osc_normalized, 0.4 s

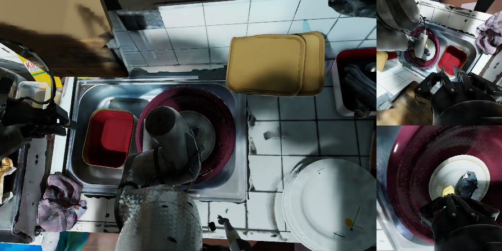R 497 1 50, 0 -3 -100, 100 0 0, 5. L 501 276 320, 0 -33 -94, -35 89 -31, 37. Camera 358 -130 916, 24 15 -96, 2 -99 -14

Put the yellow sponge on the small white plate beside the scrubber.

[-0.002, 0.000, 0.000, -0.002, 0.000, -0.006, 1.00, 0.000, 0.000, 0.000, 0.000, 0.000, 0.000, 0.18]
